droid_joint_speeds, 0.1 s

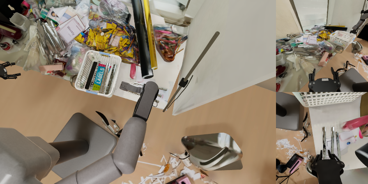R joints 86 28 -125 -47 31 -2 56, 560 -247 32, 9 13 -99, 97 20 11, 24. L joints 44 17 -57 -118 -13 25 -69, 266 424 150, 75 -33 -57, -39 -92 1, 70. Camera 358 -348 1064, 19 13 -97, 55 -83 -1

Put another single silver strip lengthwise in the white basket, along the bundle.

[-0.08, -0.13, 0.03, 0.25, 0.02, -0.09, 0.10, 0.66, 0.00, 0.00, 0.00, 0.00, 0.00, 0.00, 0.00, 0.00]
